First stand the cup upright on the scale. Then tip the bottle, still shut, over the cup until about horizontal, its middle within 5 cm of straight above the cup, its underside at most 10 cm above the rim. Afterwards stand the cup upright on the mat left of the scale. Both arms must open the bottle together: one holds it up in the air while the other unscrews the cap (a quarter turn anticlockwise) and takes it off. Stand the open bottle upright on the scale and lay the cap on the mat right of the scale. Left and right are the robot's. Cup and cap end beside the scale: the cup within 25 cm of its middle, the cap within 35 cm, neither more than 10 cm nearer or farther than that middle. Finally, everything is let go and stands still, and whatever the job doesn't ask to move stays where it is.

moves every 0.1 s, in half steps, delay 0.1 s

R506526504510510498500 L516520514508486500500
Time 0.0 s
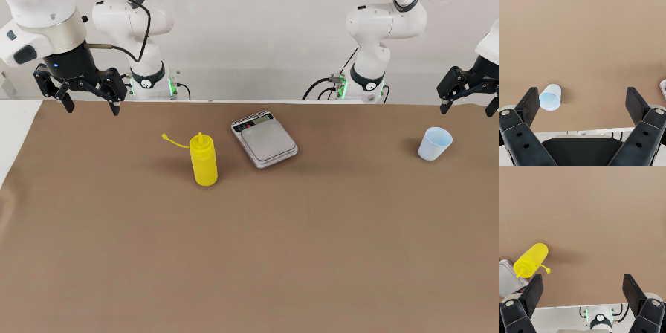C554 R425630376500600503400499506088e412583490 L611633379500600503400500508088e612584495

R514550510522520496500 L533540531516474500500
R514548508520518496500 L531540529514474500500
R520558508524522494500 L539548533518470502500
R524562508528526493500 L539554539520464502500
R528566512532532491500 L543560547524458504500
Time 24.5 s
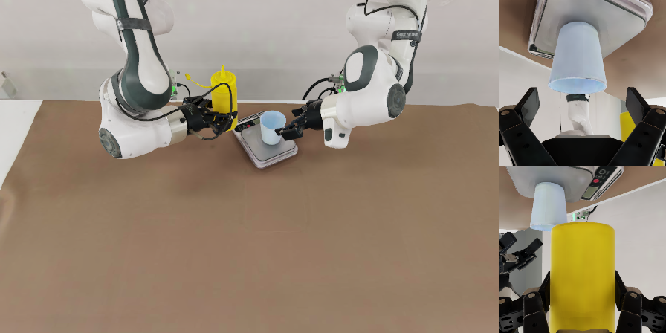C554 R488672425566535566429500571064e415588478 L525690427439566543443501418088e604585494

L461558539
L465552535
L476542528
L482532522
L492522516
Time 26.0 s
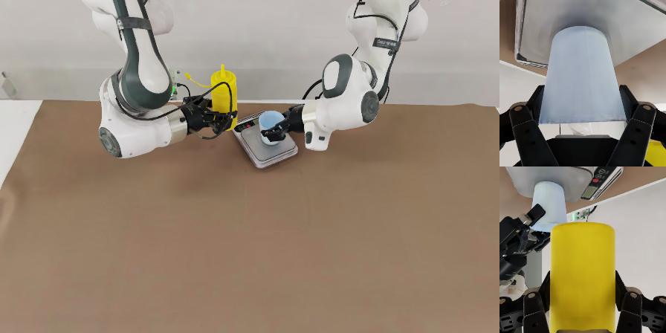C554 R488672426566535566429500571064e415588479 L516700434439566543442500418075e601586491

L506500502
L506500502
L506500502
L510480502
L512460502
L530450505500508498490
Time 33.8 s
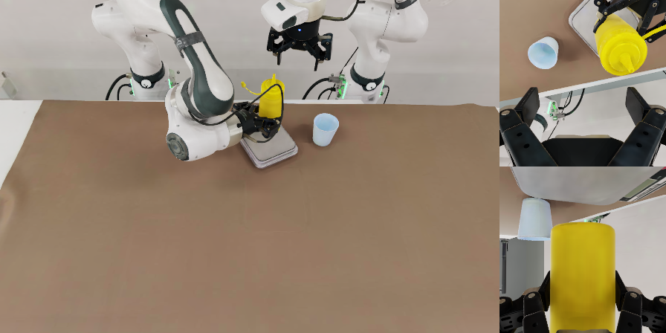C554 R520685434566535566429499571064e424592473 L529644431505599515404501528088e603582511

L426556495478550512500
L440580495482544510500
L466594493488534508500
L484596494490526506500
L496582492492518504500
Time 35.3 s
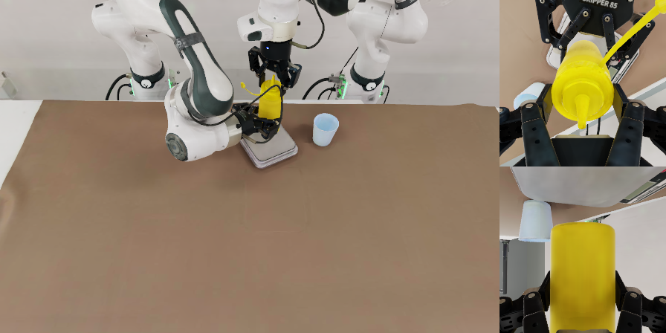C554 R520686434566536566430499571064e424592473 L517663431500600501417500556062e602582513

R502494502
R502494504
R502494502
R502494502
R502494502 L502504500502480500490
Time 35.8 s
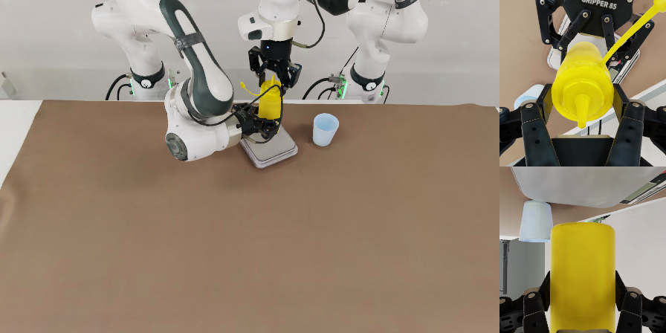C554 R520686433566536566430499571064e424592473 L517663431500600499417500556062e602582514

R502494502 L502504500502458500490
R502494502 L502504500502416500490
R502494502 L502502500502378500490
R500494498 L502502498502352502490
R500494496 L502502498502338502490
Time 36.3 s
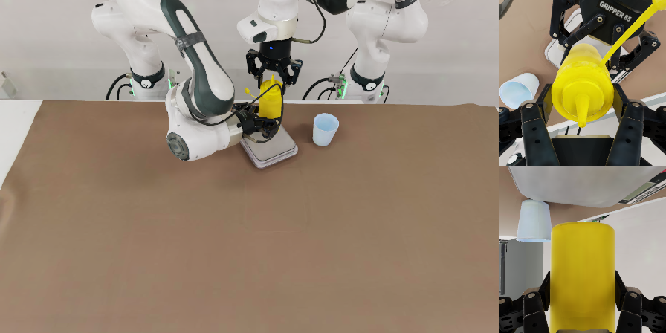C554 R520686434565536566429499570064e424592473 L516663431500600499404501526062e602582515

R502494496 L502504496502334502490
R502494494 L502504496504330502490
R502496494 L502504496504340504490
R502496494 L502504498504348504490
R502496496 L502504498504374504490
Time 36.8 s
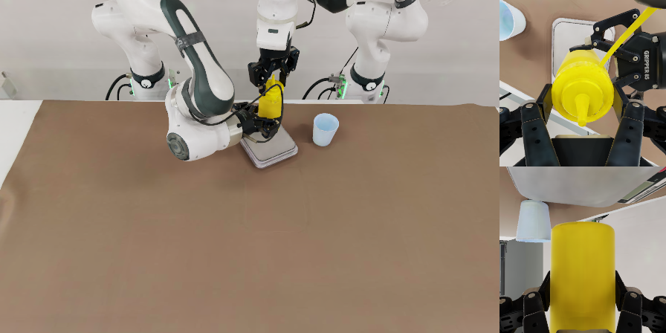C554 R519686434565536567429499570064e424592473 L517663431501600498422499437062e601582516

R502496498 L502504498506396504490
R504496500 L502496500506428504490
R504496500 L500486500506452502490
R504496502 L500464500506468502490
R504498502 L500444500506474502490
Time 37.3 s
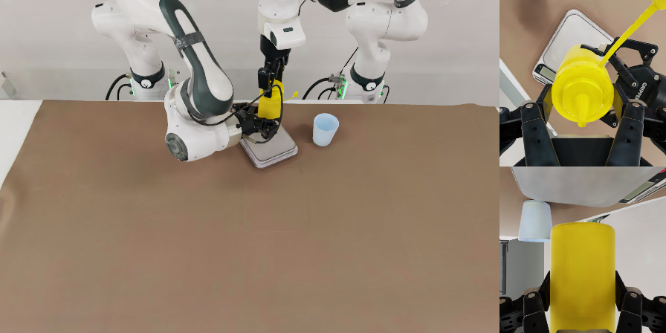C554 R519685433566536566429499571064e424593472 L517662431501600497456498410062e600582517

R504502502 L500432500506476502490
R500510502 L498422500506478502490
R498516502 L496434502506480502490
R496518502 L496450502506480502490
R496518502 L496466504506482502490
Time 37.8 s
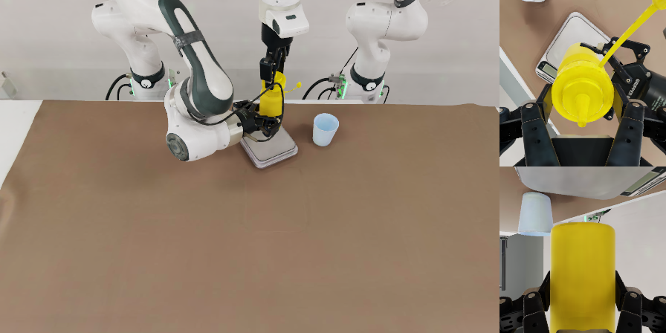C554 R520683434566534567429500570064e424593472 L517655430501600497458498409062e601582518

R496516500 L494476506506482502490
R496516498 L494478506506482502490
R498512496 L494478506506482502490
R498508496 L492480506506484502490
R498504498 L492488504504488504490
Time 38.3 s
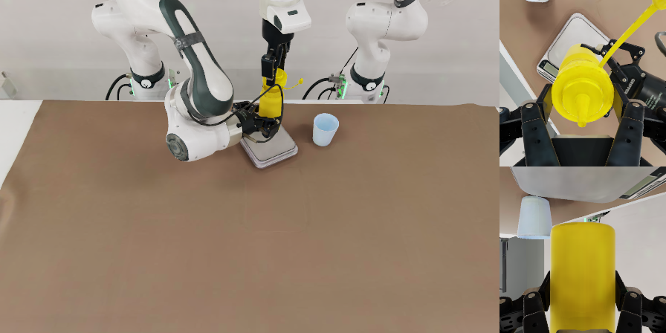C554 R520685434566535566429499571064e424593472 L518652430501600498461499408062e601582518

L492496500504492504490
L494502500504496502490
L496504500
L496506500
L494504500
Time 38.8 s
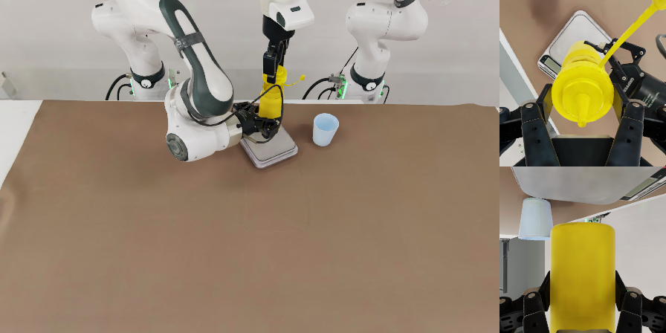C554 R520685434566535566430499571064e424593472 L518650431500600500466500406062e601582517

L494504498
L494502498
L494502500
hold
hold
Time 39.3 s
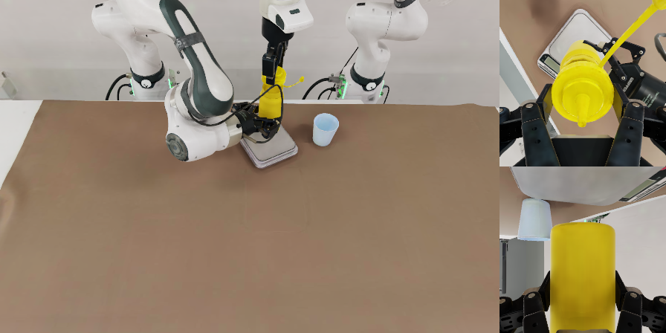C554 R520685434566535566429499571064e424593472 L517651430500600501466501406062e600582516

hold
hold
hold
L504500498
L504500498
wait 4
R500522500
R500544500
R502562500
R502574502
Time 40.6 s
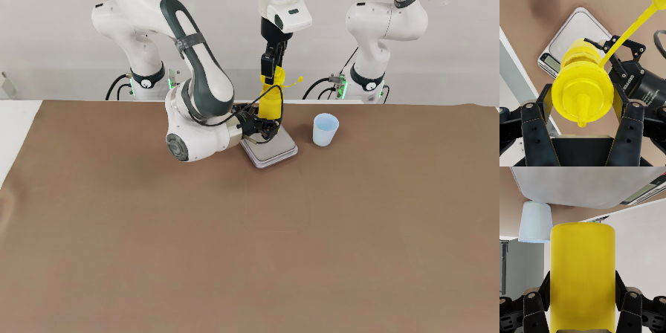C554 R520687434566537566429500571064e424593472 L516651431500600501465501406062e600582516

R502572502
R502562502
R500542502502500498524
R500524500502500498524
R502512498500500500524
